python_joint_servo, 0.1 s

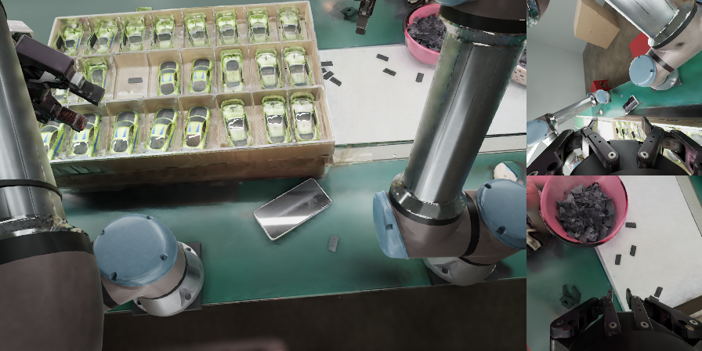R joints 86 -69 100 -121 -90 -69, 597 -218 94, 0 0 -100, -91 42 0, 31. L joints 110 -118 110 -44 -129 51, 143 320 378, -23 -75 -62, 18 59 -79, 87. Camera -196 112 788, 47 -3 -88, -9 -100 -1
right.servo_j([1.498, -1.198, 1.746, -2.114, -1.579, -1.198])
right.gripper.move(0.031)
left.servo_j([1.915, -2.064, 1.911, -0.764, -2.246, 0.893])
left.gripper.move(0.087)

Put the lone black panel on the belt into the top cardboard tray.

right.servo_j([1.385, -1.190, 1.897, -2.270, -1.582, -1.312])
